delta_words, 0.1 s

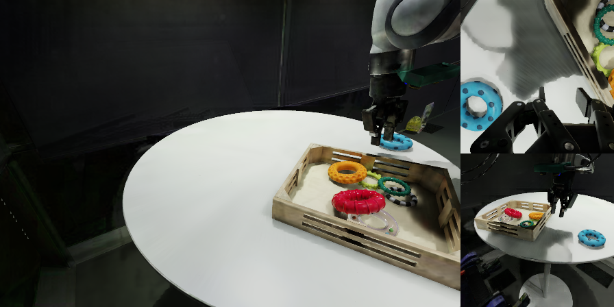R 391 273 535, 9 99 -14, -91 2 -42, 46. Camera 350, -3 48 88, 100 5 0

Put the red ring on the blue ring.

R left 31 up 9 near 34 tipnear 7 tipleft 1 close 1
